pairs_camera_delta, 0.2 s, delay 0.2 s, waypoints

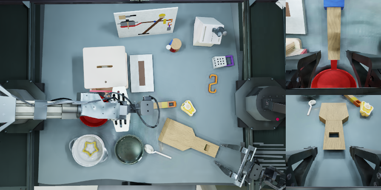R 297 228 814, -80 -32 50, 39 -92 5, 61. L -76 50 807, 6 5 100, 8 100 -5, 50. Camera 848, 1 -5 -100

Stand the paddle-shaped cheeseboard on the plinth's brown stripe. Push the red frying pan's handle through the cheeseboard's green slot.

R: position x=-22 y=-13 z=+14 rotation rx=-0.3 ry=+0.9 rz=+0.1 | L: position x=+0 y=+0 z=+10 rotation rx=-0.1 ry=-0.2 rz=-0.2 grip=-1
